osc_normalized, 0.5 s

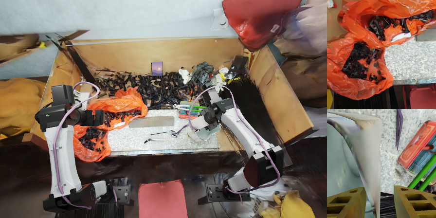R 311 -185 158, 21 12 -97, 85 46 24, 25. L 269 338 309, 46 1 -89, -1 -100 -2, 94. Camera -88 29 972, 51 -1 -86, -2 -100 0

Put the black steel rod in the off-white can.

[-0.024, 0.186, 0.262, 0.048, 0.087, -0.087, 0.46, 0.000, 0.000, 0.000, 0.000, 0.000, 0.000, -1.00]
